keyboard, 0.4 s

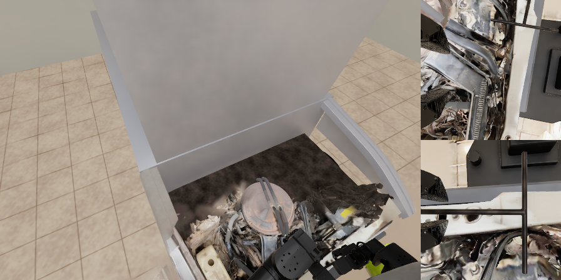R 591 1090 143, 0 100 0, -40 0 92, 27. L 288 937 138, 0 100 1, -83 0 -56, 54. Camera 1758, 0 78 62, 100 0 0

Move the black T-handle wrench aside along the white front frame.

R> r1 s1 x27 L> x1
